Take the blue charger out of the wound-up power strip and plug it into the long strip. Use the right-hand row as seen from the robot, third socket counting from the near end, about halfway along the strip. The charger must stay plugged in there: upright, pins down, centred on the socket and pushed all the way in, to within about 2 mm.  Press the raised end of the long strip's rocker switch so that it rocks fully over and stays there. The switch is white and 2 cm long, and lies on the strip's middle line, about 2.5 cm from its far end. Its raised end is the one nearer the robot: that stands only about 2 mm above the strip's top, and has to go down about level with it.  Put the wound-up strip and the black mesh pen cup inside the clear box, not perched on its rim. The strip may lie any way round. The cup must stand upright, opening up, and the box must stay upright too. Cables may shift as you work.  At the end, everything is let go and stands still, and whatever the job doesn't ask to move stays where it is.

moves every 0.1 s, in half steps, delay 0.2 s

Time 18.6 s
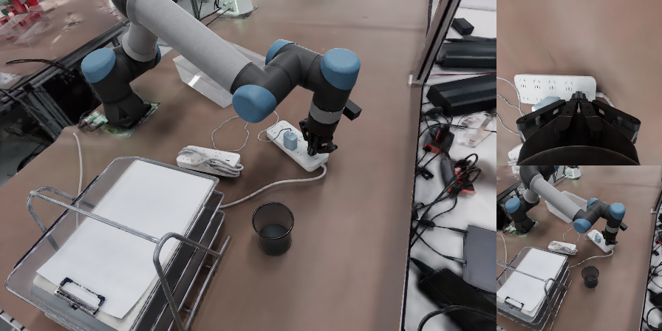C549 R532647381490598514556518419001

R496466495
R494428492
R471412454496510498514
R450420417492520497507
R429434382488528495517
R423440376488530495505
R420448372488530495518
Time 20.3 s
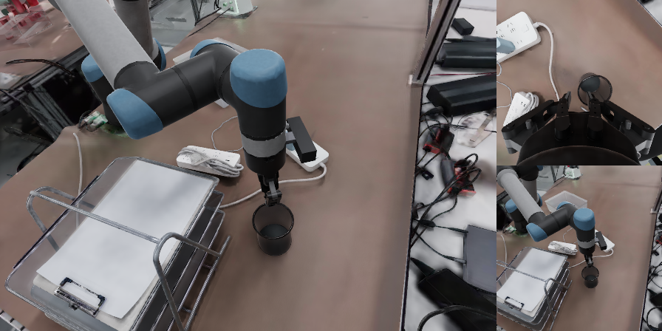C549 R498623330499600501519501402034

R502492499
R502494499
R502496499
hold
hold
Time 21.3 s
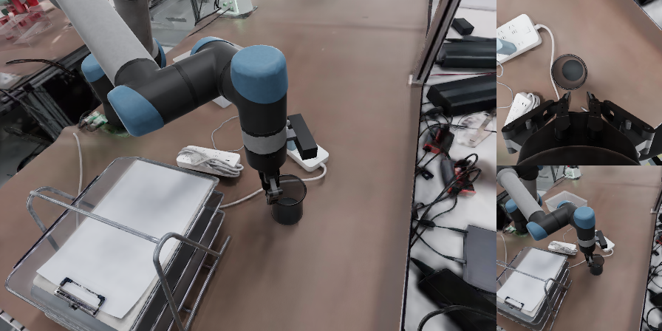C549 R499622331500600500519500402034

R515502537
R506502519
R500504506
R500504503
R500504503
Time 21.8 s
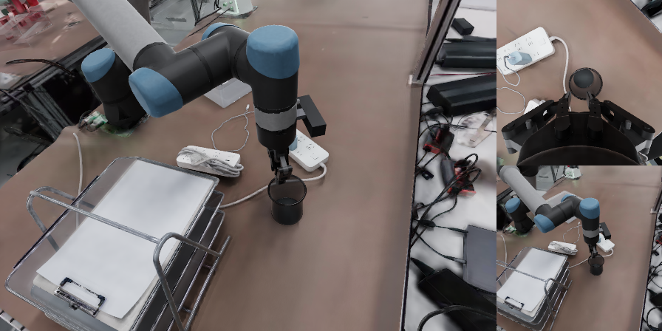C549 R505621343500600500519500402034

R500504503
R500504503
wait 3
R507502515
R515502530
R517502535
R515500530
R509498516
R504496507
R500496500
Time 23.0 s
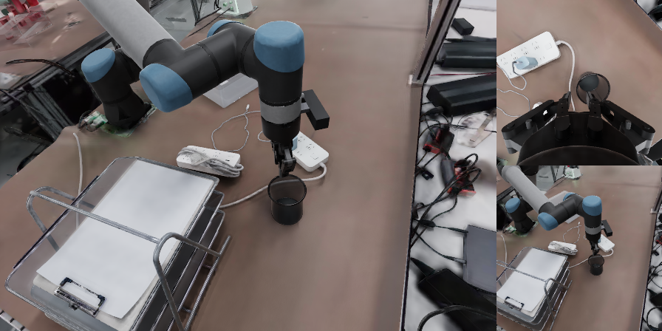C549 R507622349499600500519500402034

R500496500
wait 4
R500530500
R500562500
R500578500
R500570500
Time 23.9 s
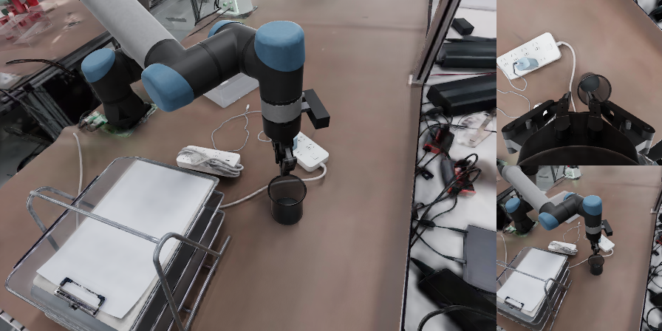C549 R508624349500600500519500402034

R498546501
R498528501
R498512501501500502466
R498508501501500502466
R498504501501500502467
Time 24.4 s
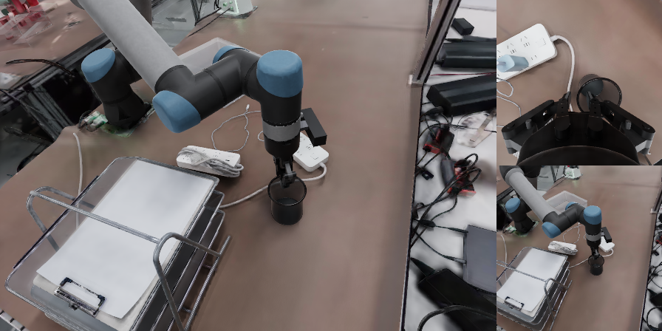C549 R508635349500600500519500402033

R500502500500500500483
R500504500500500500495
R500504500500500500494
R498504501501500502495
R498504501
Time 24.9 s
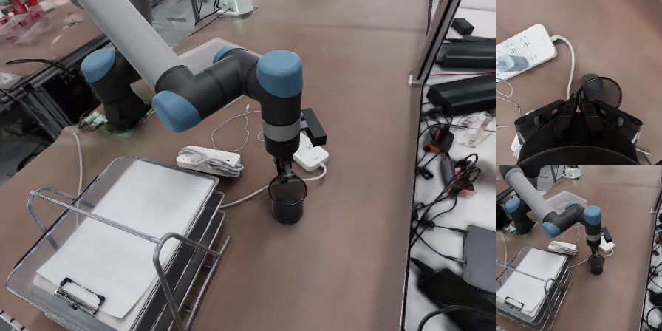C549 R508635349500600500519500402005

R500504500
R500504500
R500504500
R498504501
R498504501
R500466503
R498428504
R492394528
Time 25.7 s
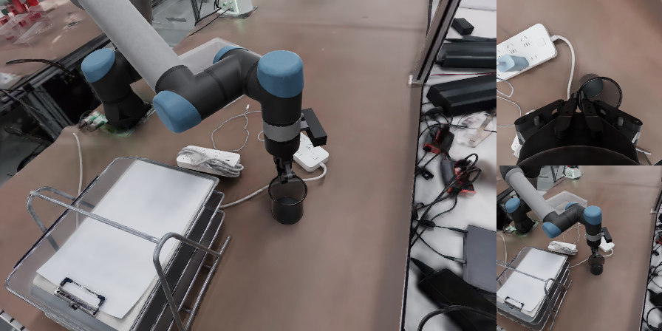C549 R508634349500600500519500402005

R486386551
R479392586
R474402606
R469424624499492498495
R467438628499484498495
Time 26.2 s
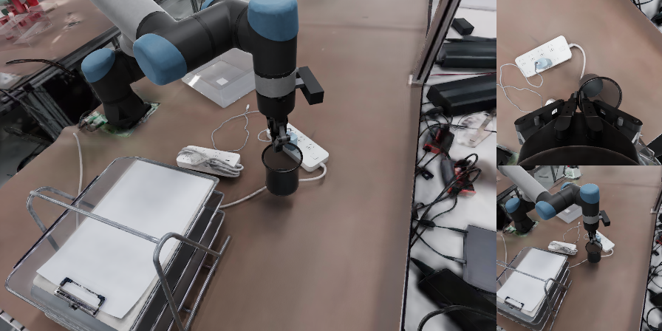C549 R505613360499600501519501402005

R464464636499466498495
R465478640500454500495
R463492645500444500495
R463494645500444500495
R461496646499444498495
